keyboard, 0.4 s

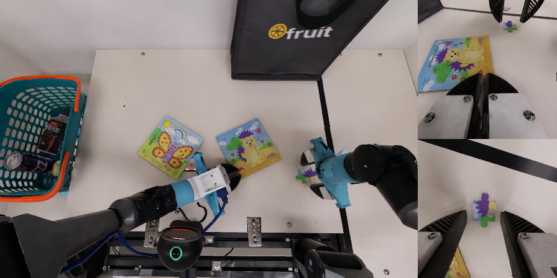R 281 557 56, 2 100 4, 28 3 -96, 52. L 69 564 58, 81 50 31, 35 2 -94, 4. Camera 585, -1 96 28, 100 1 0

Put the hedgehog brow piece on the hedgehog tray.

R> f1 L> x1
